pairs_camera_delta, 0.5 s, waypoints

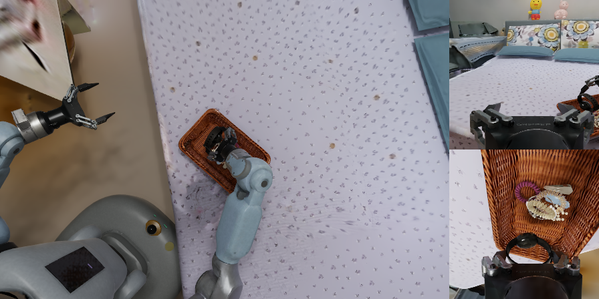R -38 -42 1084, -40 -38 83, -58 81 10, 80. L -353 -156 948, 83 -44 35, 50 86 -11, 104. Camera 1166, 0 -13 -99

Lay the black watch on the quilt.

R: position x=+35 y=+38 z=-21 rotation rx=-1.7 ry=+13.1 rz=-8.3 grip=-10
